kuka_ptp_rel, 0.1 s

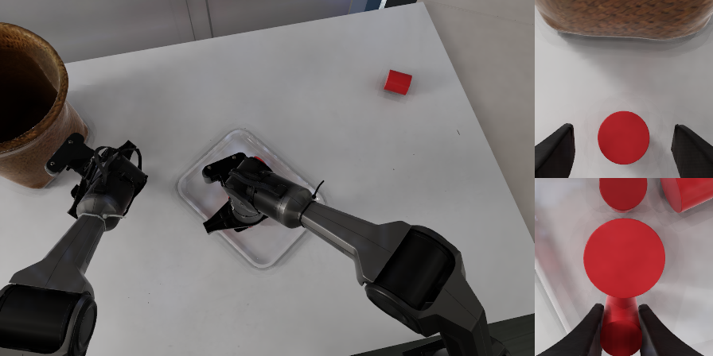R joints 44 122 -90 -1 58 26, 335 -16 55, 8 2 -100, 26 -97 0, 23. L joints -21 123 -81 41 45 -96, 466 257 63, 40 41 -82, 71 -70 0, 66. Camera 83 -1 901, 35 -7 -93, -20 -98 0

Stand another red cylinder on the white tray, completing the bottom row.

R: PTP_REL {A1 0.00, A2 0.15, A3 -0.01, A4 0.00, A5 -0.14, A6 0.00}
R: GRIP(0.0)
L: PTP_REL {A1 0.06, A2 0.38, A3 0.14, A4 0.34, A5 -0.41, A6 -0.43}
L: GRIP(64.5)
